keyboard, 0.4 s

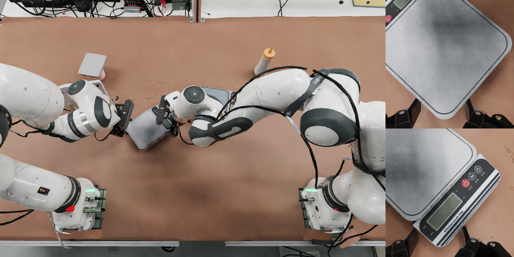R -95 1008 400, -30 95 6, 16 -1 99, 65. L -300 1002 392, 25 97 -4, -19 1 -98, 65. Camera 1036, 0 93 36, 100 0 0

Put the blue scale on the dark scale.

R> d2 r4 x1 L> a2 r4
